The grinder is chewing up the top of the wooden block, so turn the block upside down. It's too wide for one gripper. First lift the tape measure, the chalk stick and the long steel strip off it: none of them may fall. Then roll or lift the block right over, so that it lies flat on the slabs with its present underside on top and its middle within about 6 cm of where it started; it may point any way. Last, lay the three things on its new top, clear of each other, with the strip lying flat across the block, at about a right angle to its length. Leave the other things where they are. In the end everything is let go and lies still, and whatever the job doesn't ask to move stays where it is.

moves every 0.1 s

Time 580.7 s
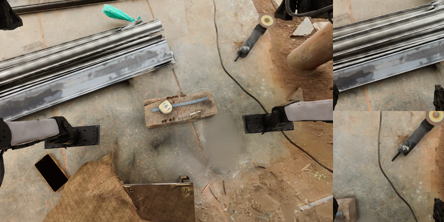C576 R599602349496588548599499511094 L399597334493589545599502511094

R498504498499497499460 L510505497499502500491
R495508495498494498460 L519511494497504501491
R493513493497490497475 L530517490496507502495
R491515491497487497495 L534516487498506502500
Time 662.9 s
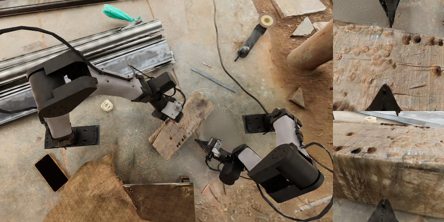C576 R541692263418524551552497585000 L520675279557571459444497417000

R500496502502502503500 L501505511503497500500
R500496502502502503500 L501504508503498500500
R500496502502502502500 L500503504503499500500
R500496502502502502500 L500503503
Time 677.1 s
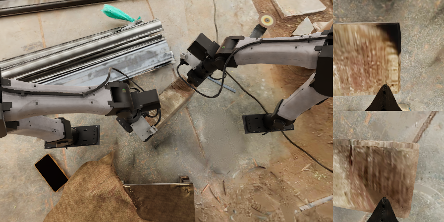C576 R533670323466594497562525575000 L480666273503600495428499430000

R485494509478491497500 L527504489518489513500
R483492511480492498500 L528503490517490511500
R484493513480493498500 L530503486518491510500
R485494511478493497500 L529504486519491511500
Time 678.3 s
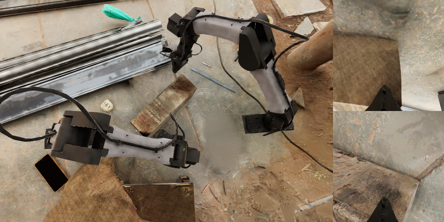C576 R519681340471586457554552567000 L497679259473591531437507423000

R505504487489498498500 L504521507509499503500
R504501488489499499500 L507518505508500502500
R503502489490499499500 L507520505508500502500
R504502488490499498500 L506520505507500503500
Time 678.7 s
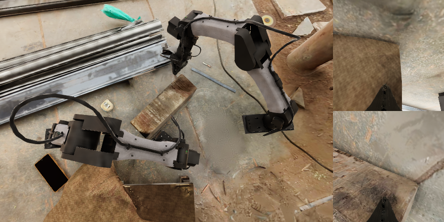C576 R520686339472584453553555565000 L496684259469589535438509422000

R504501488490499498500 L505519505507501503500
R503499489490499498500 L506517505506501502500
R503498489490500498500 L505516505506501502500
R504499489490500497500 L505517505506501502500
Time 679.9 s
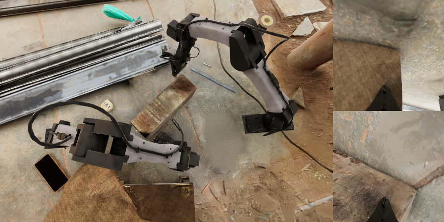C576 R520689339473582449552557564000 L496688260467586538438511422000

R504493488492501497500 L504510505504502501500
R504493488492501497500 L504510505504502501500
R504493488493501497500 L504510505504502501500
R504493489493501497500 L504510505504502501500
R504493488492501497500 L503508504503501501500
R504493489493501497500 L503505502
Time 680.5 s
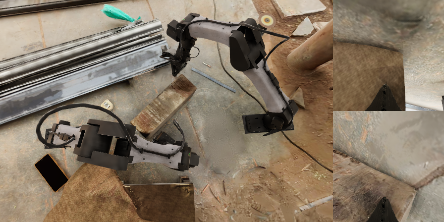C576 R520689339473582449552557564000 L496690261466585540437511423000

R504493489493501497500 L504501501
R504493489492501497500 L504500500
R504493488492501497500 L503500500
R504493489493501497500 L502501500
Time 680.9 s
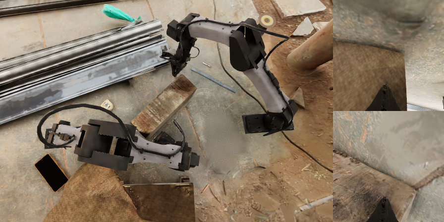C576 R520689339473582449552557564000 L497690261466585541437512423000

R504492489493501497500 L502501500
R504493488493501497500 L502501500
R504493488493501497500 L502501500
R504493488493501497500 L502501500
R505493488492501497500 L502501500
R504493488492501497500 L502501500
R504493489493501497500 L502501500
R504493490494500497500 L502501500
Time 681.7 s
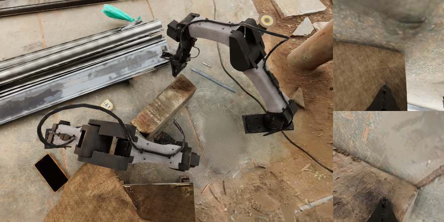C576 R520689338473581448552558563000 L497690261466585541437512423000

R504494491494500497500
R504494491494500497500
R503494491494500498500
R504495491494500498500
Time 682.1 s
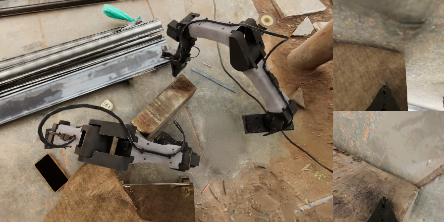C576 R520689338473581448552558563000 L497691261466585541437512423000

R504495491494500498500
R505495491495500497500 L498500503
R506495490495500497500 L496500506
R507495490495500497500 L494500507
R508495489495500497500 L490500509
R509495489495500497500 L488498512
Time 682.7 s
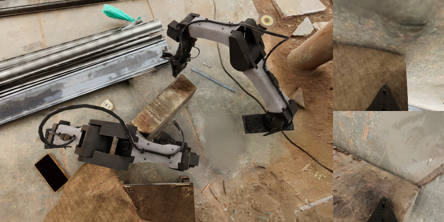C576 R520689338474581447552558562000 L496692261467585542437513423000

R508494490495500498500 L490496512
R506491492496500499500 L491493513
R505490493497500499500 L491491513500501500500
R504489493 L492489511
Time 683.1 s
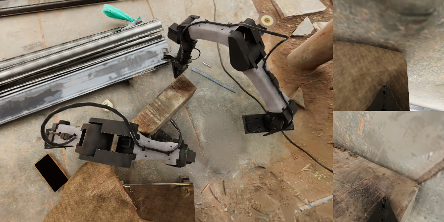C576 R522691336475580446554558561000 L493694264465583542437512423000

R503488494 L493486510500501501500
R503487494 L489484512501501503500
R503486494 L488484513501501503500
R503485493 L485483515502501505500
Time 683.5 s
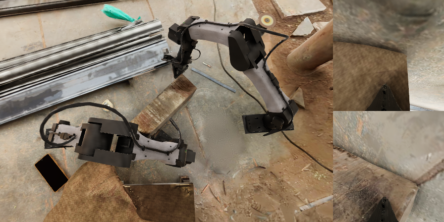C576 R522691336474580446553559561000 L493694264465584542437512423000

R503485493 L481483517503501506500
R503484493 L480482518503501507500
R504484492 L477482520504501508500
R504484492 L474481522504501510500
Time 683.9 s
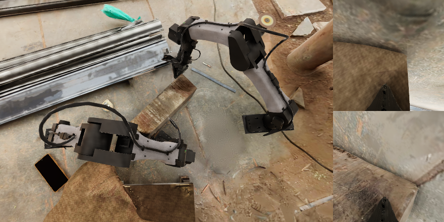C576 R522692336474580446553559561000 L493694264466584542437513423000

R504484492 L472480523505501510500
R504484491 L469479524505501512500
R505484491 L467479526506501514500
R505484490 L464478528507501514500
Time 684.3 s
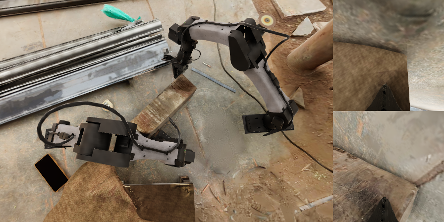C576 R522692337473580446553559561000 L493694264466584542437513423000

R505484490497499499500 L461478530507501515500
R506484489497499498500 L459478531508501514500
R507484489497500498500 L456478533508500514500
R507484488497500498500 L454477535509500514500
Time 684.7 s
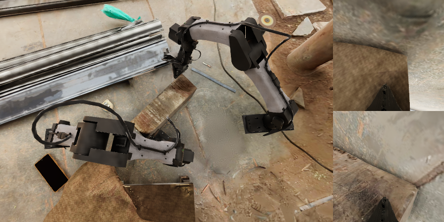C576 R522691337472580447552559562000 L493694264469586541437514423000

R508484488496500497500 L453477536509500514500
R509484487496499497500 L452478537510500515500
R509484487496500497500 L451479538510500516500
R509484486496499497500 L450480538511500516500
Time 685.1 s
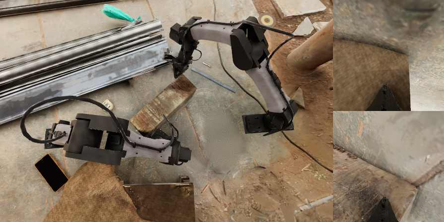C576 R522691337471580448552559562000 L492693265473587541438517423000

R509484485496499496500 L448480540511500516500
R509485484495499496500 L447481541511500516500
R509485484495499496500 L445481542512500517500
R509485483495499496500 L444482542512500518500
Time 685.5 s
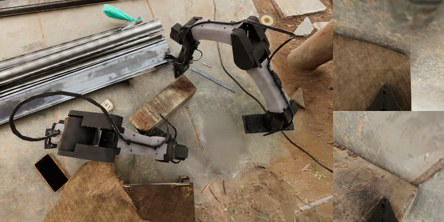C576 R523691337471580448552559562000 L491692267476588541440520423000

R509485482495499496500 L444482543513500518500
R508484483496499496500 L447482540512500518500
R507485482496499496500 L446482541512500518500
R507485482495499496500 L446482542513500518500
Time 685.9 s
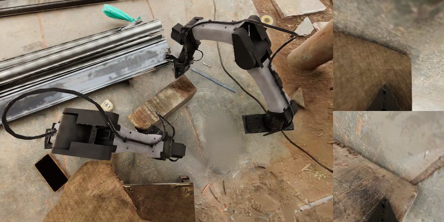C576 R523691337471580448552559562000 L490692268477588542441521422000

R507485482495499496500 L446483540512500519500
R507485482495499495500 L446483541513500519500
R507485481495499496500 L446483541513501518500
R507484481495499496500 L446483541513501518500
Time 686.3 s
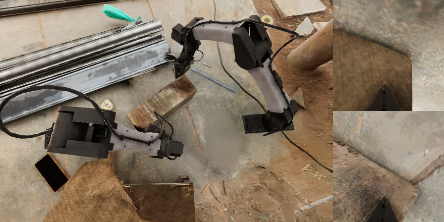C576 R524691336471580448552559562000 L488692270479588542441523422000

R507485481495498496500 L447484540513500519500
R506485482495498495500 L449484538512500520500
R506485482495498495500 L450484536512500520500
R506485482495498495500 L450484536512500520500
R506485482495498495500 L450484536512500520500
R505485482495498496500 L450484536512500520500
R505485482495498496500 L450484536512500520500
R506485482495498495500 L450484536512500520500
R506485482495499495500 L450484536512500520500
R506485482495499496500 L450484536512500520500
R506485482495498496500 L450484536512500520500
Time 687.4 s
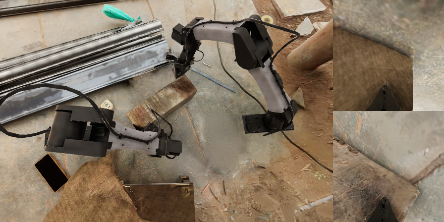C576 R524691336470580448552559562000 L488692270479588542441523422000

R506485482495498495500 L450484536512500520500
R506485482495499495500 L450484536512500520500
R506485482495499495500 L450484536512500520500
R506485482495499495500 L450484536512500520500
R506485482495498495500 L450484536512500520500
R506485482495498495500 L450484536512500520500
R506486483495499495500 L450484536512500520500
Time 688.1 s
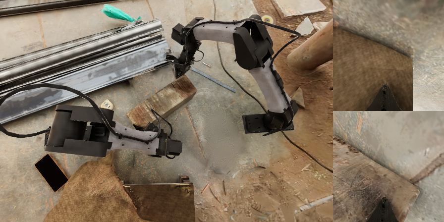C576 R524691336471581448552559562000 L488692270479588542441523422000

R506486483495499496500 L450484536512500520500
R506487483494499496500 L450484536512501520500
R506487483494499495500 L454485533511500519500
R506487483494499495500 L457486531510500517500
R506487482494499495500 L460487528510500516500
R507487482494499495500 L460488527509500516500
R507487482493499495500 L462489525509500516500
R507487481493499495500 L465490522508500515500
R508487481493499494500 L468491520507500514500
R508487480493499494500 L470491519507500513500
R509487480492499494500 L473492516506500512500
R509488480492499494500 L476493514506500511500
R509487479492499494500 L478494512505500510500
R509487479492499494500 L480494510505500509500
R510488478491499493500 L483495508504500508500
R510488478491499493500 L486496505503500507500
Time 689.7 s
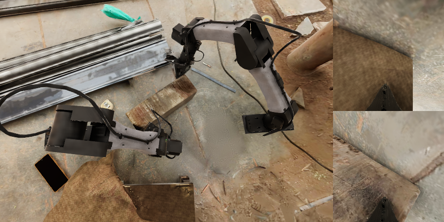C576 R524691336471581448552559562000 L487692271479588542441523422000

R511488477491499493500 L489497503502500506500
R511488477491499493500 L491497502502500505500
R512488476490499492500 L494496500502499504500
R513488475490499492500 L497496498501499503500
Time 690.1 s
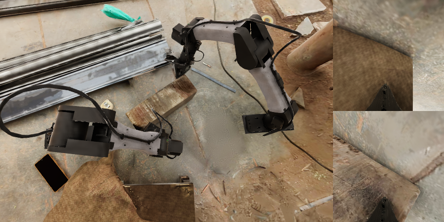C576 R524691336471581448552559562000 L488692271477587543441523422000

R514488474489499492500 L500495496501499501500
R514488474489499491500 L499495496
R515488472489499491500 L499493496501498501500
R516487470488499490500 L499490496502497501500
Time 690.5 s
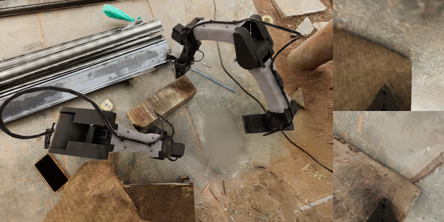C576 R524691336471581448552559562000 L490691269478588543443524422000

R518488468487499489500 L500488496502497501500
R518488468487499489500 L498489497502497502500
R519488467486499488500 L497489498503497502500
R521488465486499488500 L497488498503496502500
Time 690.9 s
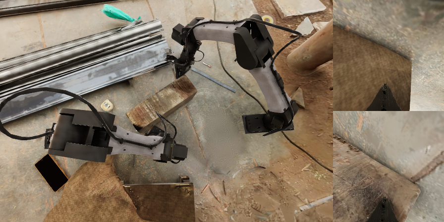C576 R524691335471580448552559562000 L492688268479587544445527421000

R522488463485499487500 L497488497503496502500
R522488463485499487500 L497489497503497502500
R521489463485499487500 L496489498503497503500
R522489462484498486500 L496489498503496503500
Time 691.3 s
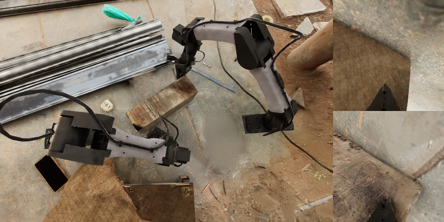C576 R525690334472580447553559561000 L494686266479587545448529420000

R523489461484498486500 L498488498503496502500
R523489461484498486500 L497488498503497502500
R524490461484498485500 L497488498503497502500
R524490460484498485500 L496488498503497502500
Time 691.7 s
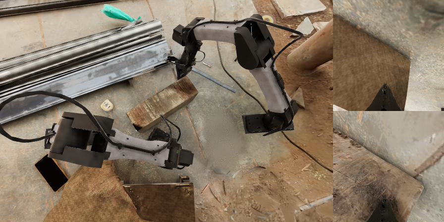C576 R526690333473580446554559560000 L496683265479586546451531419000

R525490458483498485500 L498487498503496502500
R525491459484498485500 L496489499503497503500
R526491457483498484500 L495491501503497502500
R527491456482497483500 L492492502503497502500
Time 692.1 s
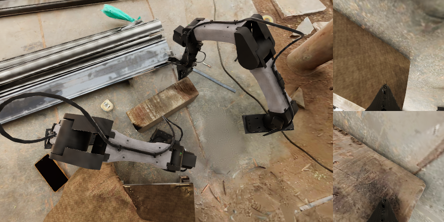C576 R527689332475579444556559558000 L498681264478586547454533418000

R528490455482497483500 L492491503503497501500
R529490454481497482500 L494490503503497501500
R530491453482497484500 L494488502503497499500
R531491453483497485500 L495486502503496498500
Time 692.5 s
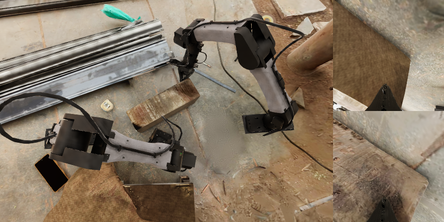C576 R530689329477577441558560556000 L497680265477585548456535417000

R531491453485497486500 L495485502504495497500
R529490456486496487500 L495484502504495496500
R528490457486496488500 L495484502504495495500
R527490459487496488500 L495485501503495494500
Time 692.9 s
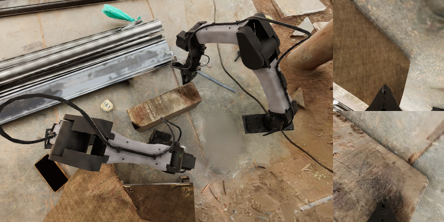C576 R533688325479577440558560555000 L497680265477584549461539416000

R527489458487495487500 L494485502503495494500
R527489458488494487500 L494485502503495493500
R528489457488493486500 L494485502503495492500
R529489456488492486500 L496486502503495491500
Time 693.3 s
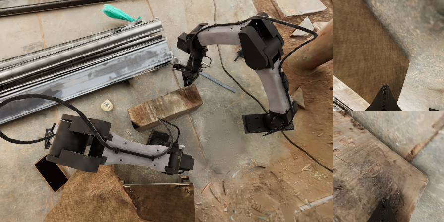C576 R535688323480577440558559557000 L496679265478583551466542416000

R529489457488492486500 L497487501503494491500
R529489457488492486500 L499488501502494490500
R529488457489492485500 L499488501502494490500
R530488456489491485500 L499488501502495489500
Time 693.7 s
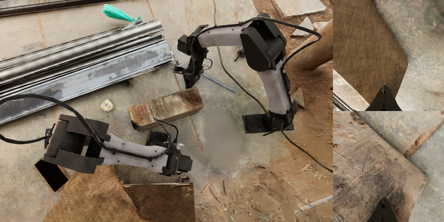C576 R537687320484578440556557560000 L496679265479583552473546415000

R530489456489491485500 L500487501502495489500
R530489456489492485500 L500487501502495489500
R530489457489492486500 L501488501502495489500
R530489457489492486500 L500488501502494489500
